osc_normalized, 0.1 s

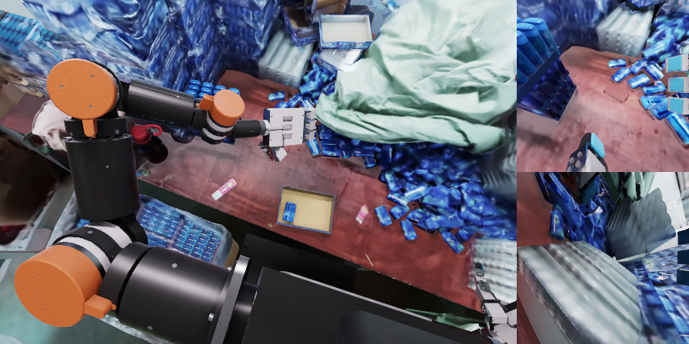R 279 -477 146, 79 1 -61, -32 86 -40, 142, tips -102 -34 149, -164 -200 127, -134 -219 125, -105 -237 123. L 492 230 120, 36 55 -76, 83 -56 -2, 120, tips -104 43 145, -143 184 138, -114 201 137, -81 211 137. Camera 85 158 939, 31 10 -95, 30 -95 0

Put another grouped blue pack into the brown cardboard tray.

[0.000, 0.000, 0.000, 0.000, 0.000, 0.000, -0.99, 0.000, 0.000, 0.000, 0.000, 0.000, 0.000, 0.000, 0.000, 0.000, 0.000, 0.000, 0.000, 0.140, 0.016, -0.057, 0.037, -0.097, 0.152, -0.77, -0.002, -0.009, 0.002, -0.008, 0.012, -0.005, -0.007, 0.012, -0.005, -0.007, 0.013, -0.004]
